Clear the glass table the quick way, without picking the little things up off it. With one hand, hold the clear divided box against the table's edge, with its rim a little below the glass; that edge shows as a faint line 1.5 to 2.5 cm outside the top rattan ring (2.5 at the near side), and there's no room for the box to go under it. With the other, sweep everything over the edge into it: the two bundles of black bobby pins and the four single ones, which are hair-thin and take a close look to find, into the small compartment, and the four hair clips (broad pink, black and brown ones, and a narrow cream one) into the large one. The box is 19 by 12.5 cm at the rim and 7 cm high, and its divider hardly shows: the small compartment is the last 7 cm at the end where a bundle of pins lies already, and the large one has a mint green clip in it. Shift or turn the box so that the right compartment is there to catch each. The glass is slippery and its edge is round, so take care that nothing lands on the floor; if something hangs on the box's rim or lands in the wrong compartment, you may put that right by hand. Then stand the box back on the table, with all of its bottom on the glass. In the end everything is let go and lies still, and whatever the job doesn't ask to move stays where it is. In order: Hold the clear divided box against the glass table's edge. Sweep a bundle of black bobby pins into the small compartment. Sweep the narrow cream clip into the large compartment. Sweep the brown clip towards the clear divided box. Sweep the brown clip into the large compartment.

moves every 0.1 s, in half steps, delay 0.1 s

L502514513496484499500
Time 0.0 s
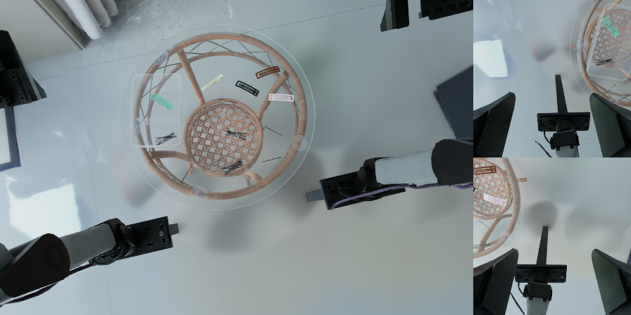C579 R581624336491589544597498524087 L410622298490587548598500520087

L502530523492468501500
L522550538486446498492
L534564547481428493492
L557574555474406487486
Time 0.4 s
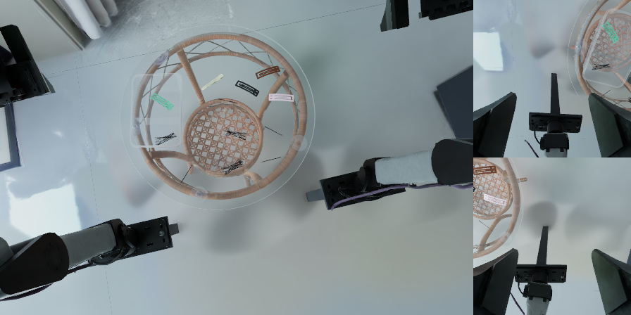C579 R581624336491589544597498524087 L414626301486589543595500531082

L569580555471388483491
L592592567466374472484
L607594572468366464490
L611598575471364460484
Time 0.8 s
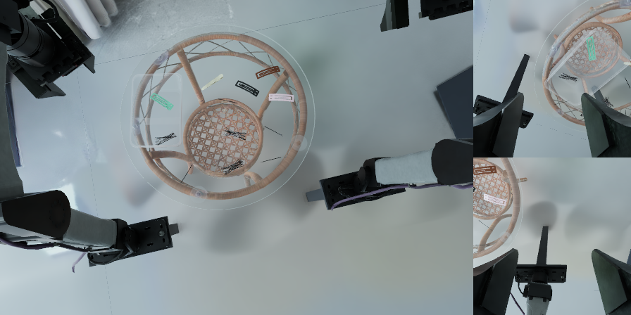C579 R581624336491589544597498524087 L427641315481596521571498570064

L611602575471364458490
L598602578478382462487
L586604586484402465493
L563594570484432475494
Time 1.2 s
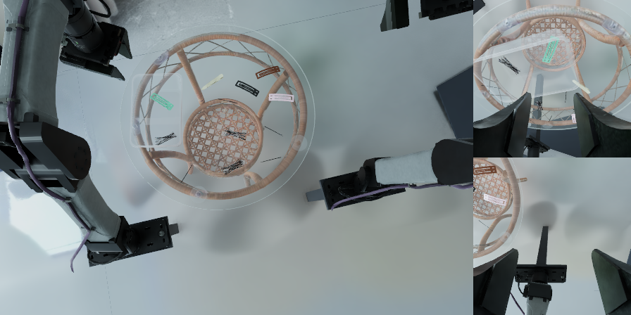C579 R581624336491589544597498524087 L442660331492600501520500598048

L544586559487456483500
L521558528485476491500
L505538505484488497500
L503514494486494498500
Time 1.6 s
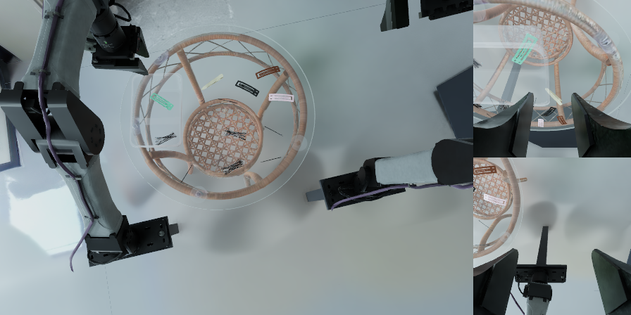C579 R581624336491589544597498524087 L446674340499600494499506600044

L504504489488496498500
L503502482488498498500
L504504478486498498500
L504504476486498498500
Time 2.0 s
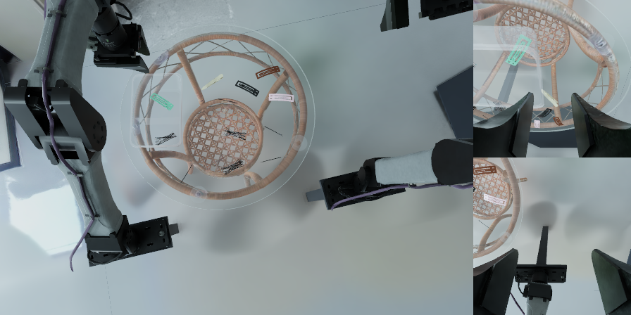C579 R581624336491589544597498524087 L446675341499600495498505600044

L504504476486498498500
L504502476486498498500
L504502480488498498500
L503500484492498499500
L502498488
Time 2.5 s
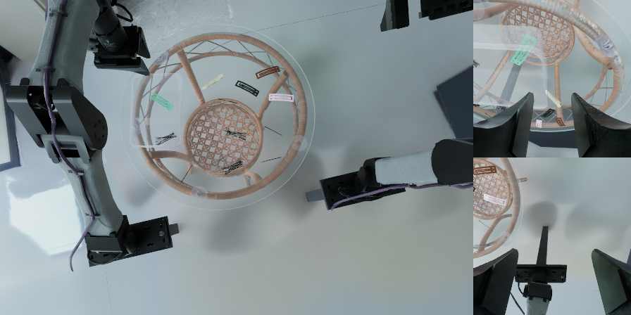C579 R581624336491589544597498524087 L447675340499600491497509600044

L501498494
hold
hold
hold
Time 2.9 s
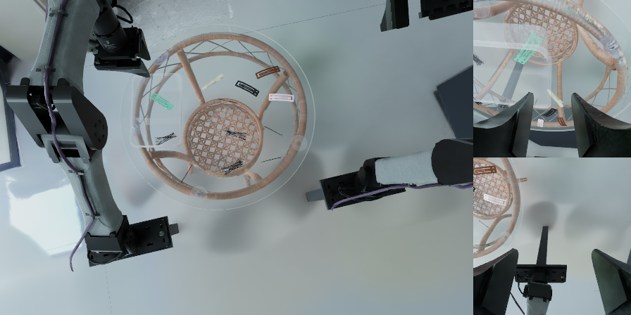C579 R581624336491589544597498524087 L447675338500599489497511599044

hold
L499502506506502499500
L500504512512504500500
L501524508512504500500
L501534508513506498500
L501534508514506499500
L500528512516506499500
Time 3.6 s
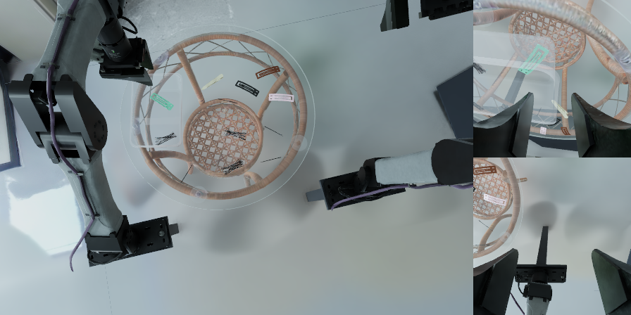C579 R581624336491589544597498524087 L447684335500599484497516599044

L501520508512504500500
L499516504506502499500
L499502508508502499500
L501498508508504499500
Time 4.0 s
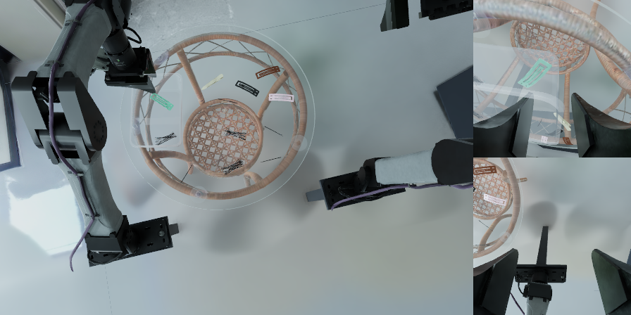C579 R581624336491589544597498524087 L447690334500598482497518598044

L501496508508504499500
L500494510508504499500
L498494510508502499500
L498494510508502499500
